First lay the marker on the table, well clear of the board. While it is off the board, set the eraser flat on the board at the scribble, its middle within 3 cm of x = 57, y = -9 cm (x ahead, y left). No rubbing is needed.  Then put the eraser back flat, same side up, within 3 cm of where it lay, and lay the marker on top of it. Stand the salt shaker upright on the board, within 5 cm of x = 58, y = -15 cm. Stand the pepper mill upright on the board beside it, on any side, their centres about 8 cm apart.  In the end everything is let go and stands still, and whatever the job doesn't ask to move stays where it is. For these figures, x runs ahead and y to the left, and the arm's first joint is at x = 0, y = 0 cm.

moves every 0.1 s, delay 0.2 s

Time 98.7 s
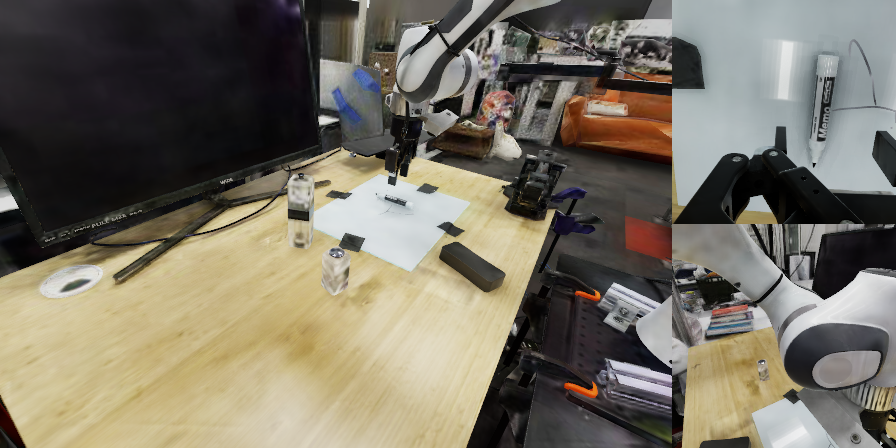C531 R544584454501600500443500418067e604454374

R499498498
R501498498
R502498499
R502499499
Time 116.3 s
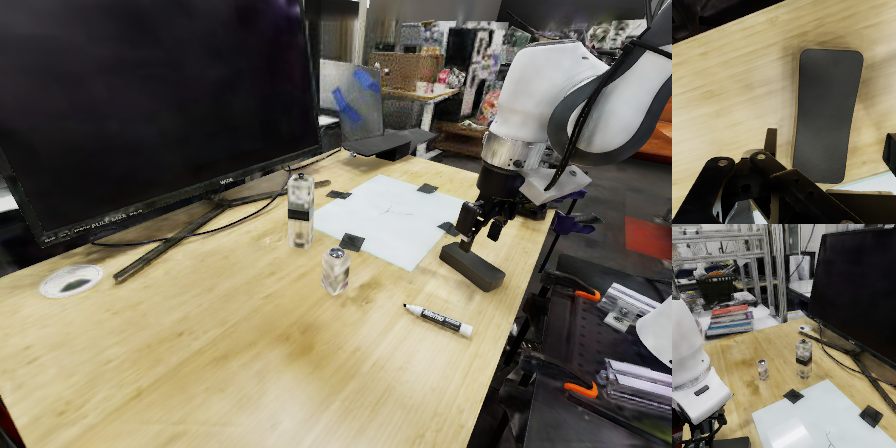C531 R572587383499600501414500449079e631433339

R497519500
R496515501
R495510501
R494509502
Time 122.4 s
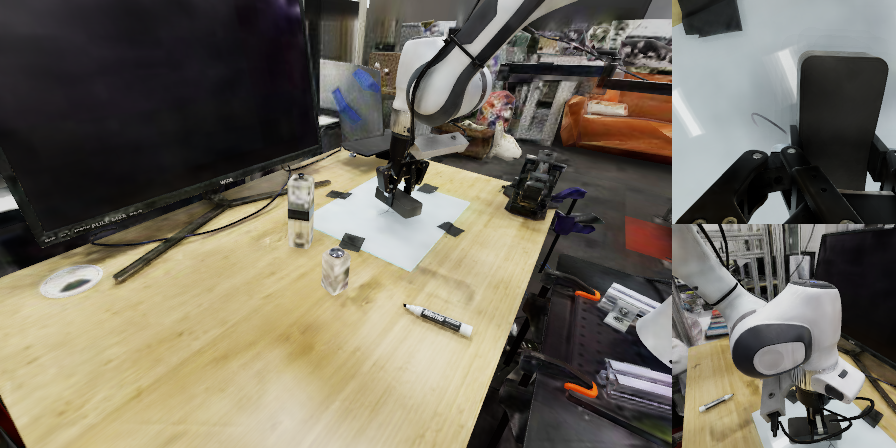C531 R541588431501600502413501451048e605448366

R496523509
R497521508
R497521507
R498521507
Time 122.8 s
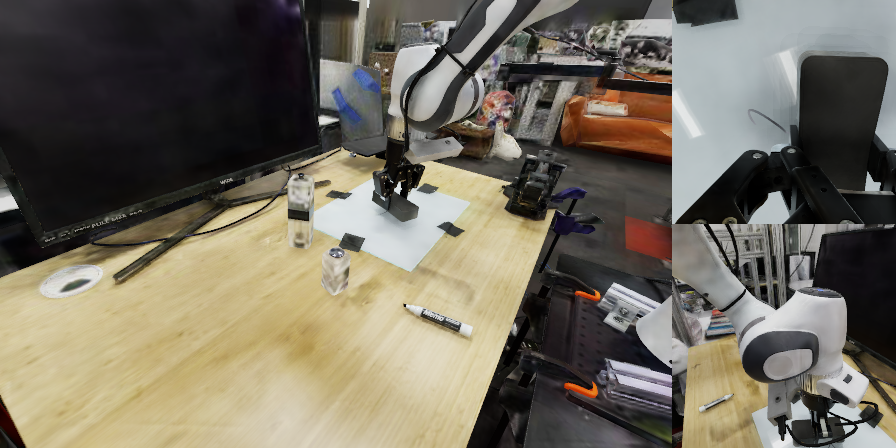C531 R540592432502600501413502451048e602451368

R498521507
R498519506
R498516507500498502490
R497514507500498503490
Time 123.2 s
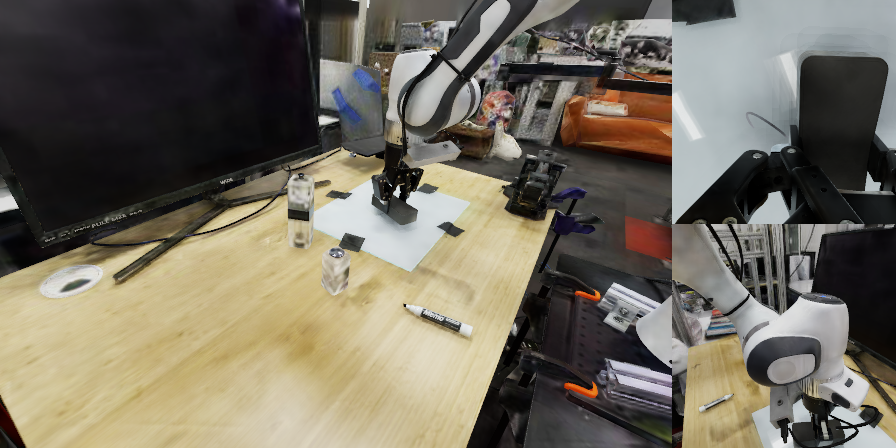C531 R540594433503600500413502451048e601452369

R497513507500498503490
R498512506500498503490
R498512506500498502490
R499512505
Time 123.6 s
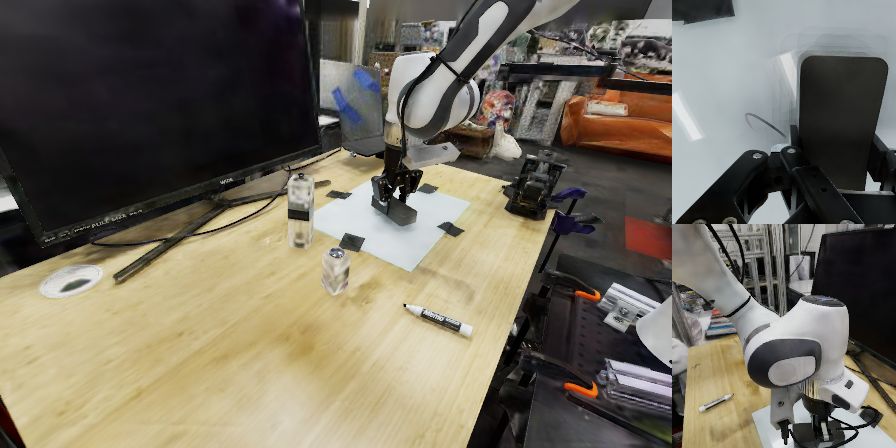C531 R539595433502600500413502451047e601453370

R499509504
R499505503
R499501502
R499499500
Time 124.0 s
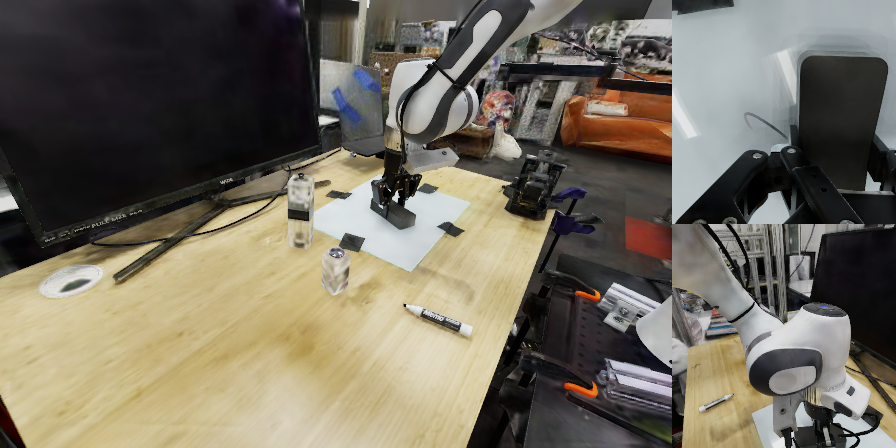C531 R539598434501600500414501449047e600454371

hold
hold
hold
R500499499500500500532
R500499499500500500532
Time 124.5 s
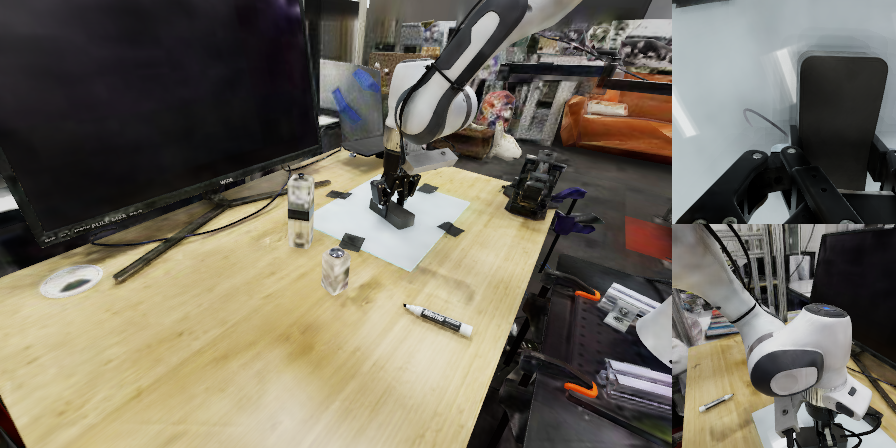C531 R539598434500600500414501449047e599455371

R500499499500500500532
R501499499500500500523
R500499499500500500513
hold
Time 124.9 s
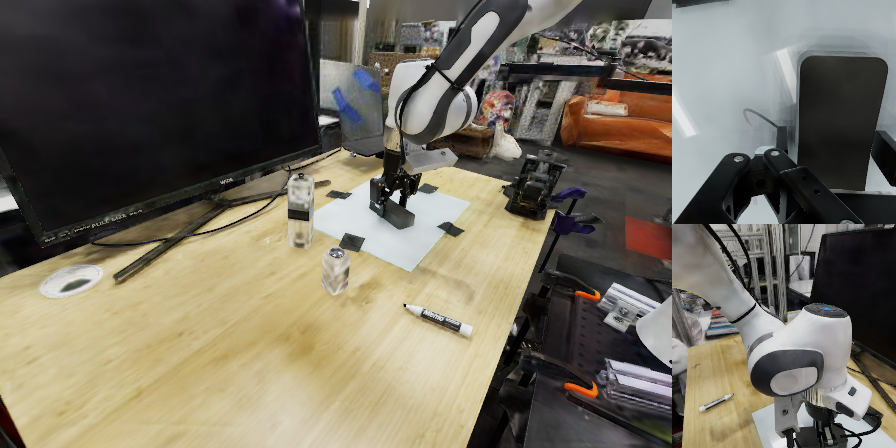C531 R539598434500600500414501449070e599455371

hold
hold
hold
hold
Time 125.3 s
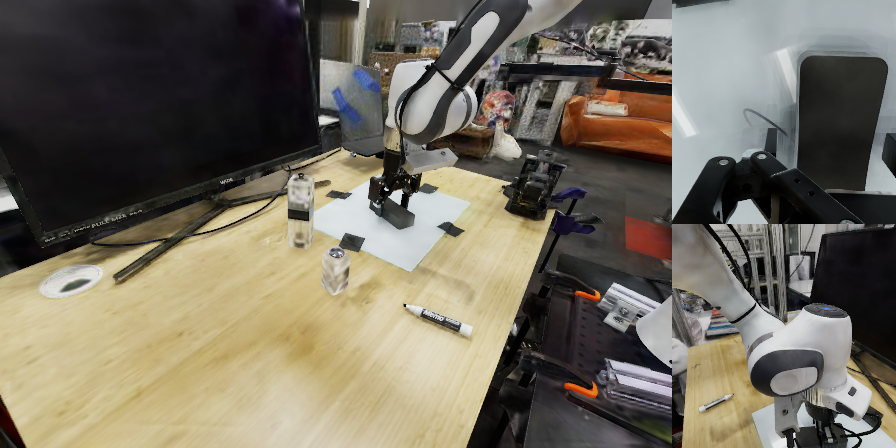C531 R539598434500600500414501449078e599455371

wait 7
R501499499500500500460
R501499499500500500460
R501499499500500500460
R501499499500500500460
R501499499500500500460
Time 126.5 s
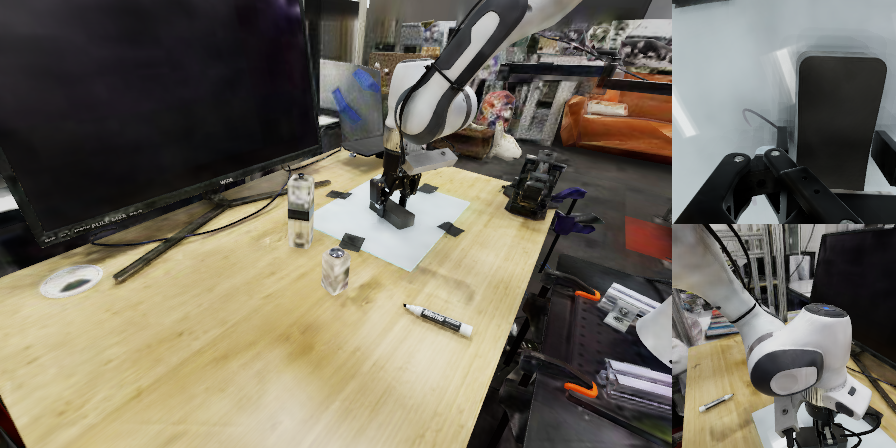C531 R539598434500600500414501449060e599455371

R501500499499500500460
R501500499499500500460
R501500499499500500460
hold
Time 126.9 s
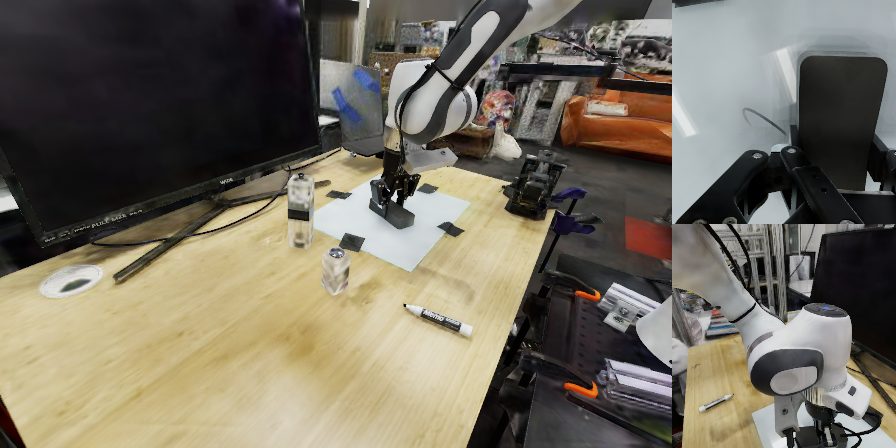C531 R539598434500600500414501449047e599455371

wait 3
R503487497
R505473494
R512468483
R519466473
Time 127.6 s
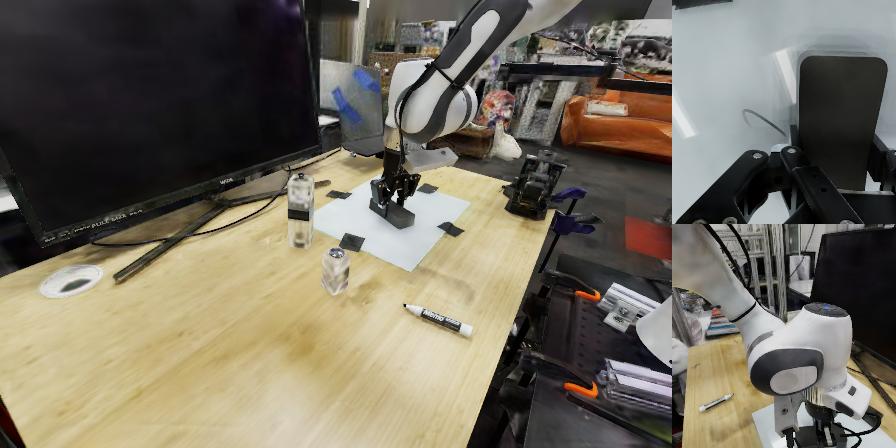C531 R539597434500600500414500449047e600454370

R525470466
R529478460
R531484457
R530489455
